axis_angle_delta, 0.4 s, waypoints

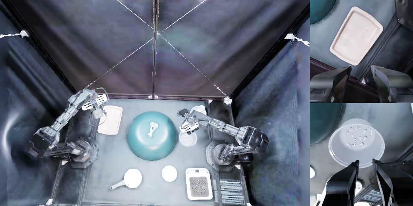R 124 -248 123, -14 -11 -98, 50 -87 3, 21. L 244 350 209, 3 0 -100, -48 88 -2, 35. Camera -213 4 1236, 44 -1 -90, 2 -100 2

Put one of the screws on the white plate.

right position: -2.4 -0.7 0.1; rotation: -0.23 -0.10 -0.97 27.5; gripper: 2.2
left position: 0.0 0.0 -0.1; rotation: 0.54 0.84 0.01 0.3; gripper: 3.6
